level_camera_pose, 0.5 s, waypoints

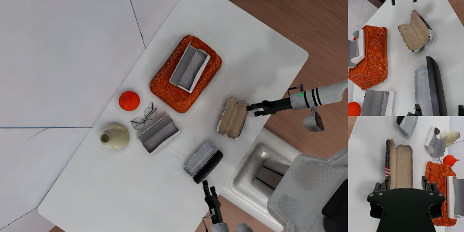R 304 890 52, -74 65 -18, -67 -70 26, 62. L 132 892 -235, -13 64 75, 50 70 -51, 63. Camera 997, 0 100 4, 100 0 0
R576723263426565482433430526062 L533723191487564575550570449063

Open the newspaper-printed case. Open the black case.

R577723263426565482433431526063 L533723191487565575550570449063
